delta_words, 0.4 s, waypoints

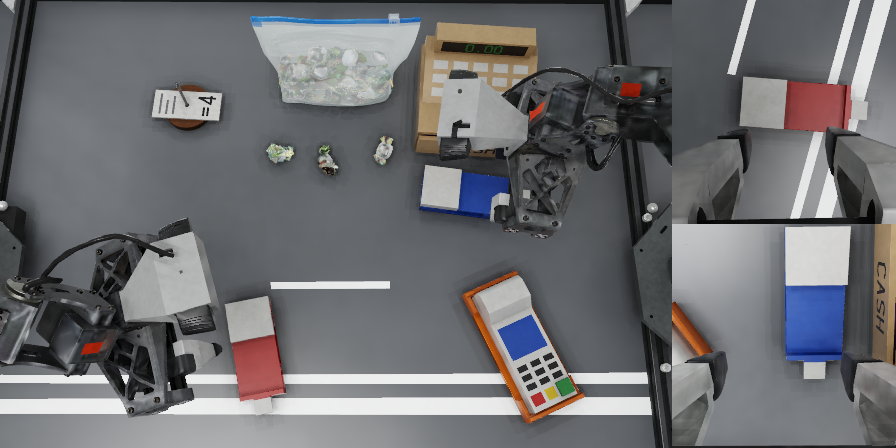R 174 693 250, -18 98 3, 14 -1 99, 64. L -132 649 90, 46 88 11, 29 -3 -96, 42. Camera 826, -1 96 28, 100 1 0

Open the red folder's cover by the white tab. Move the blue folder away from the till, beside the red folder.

R right 15 down 16 away 11 tipnear 1 tipright 5 L right 6 up 1 near 7 ccw 5 tipright 1 close 1
